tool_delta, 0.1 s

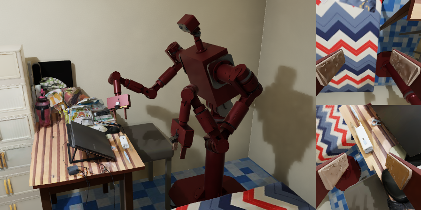R -233 722 1737, 13 82 -56, -96 25 14, 60. L 97 688 1243, -11 99 -2, -37 -2 93, 74. Base. Camera 841, 0 34 94, 100 0 0

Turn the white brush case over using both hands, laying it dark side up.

R507499515503507469501 L500500500500500500500 B500500500
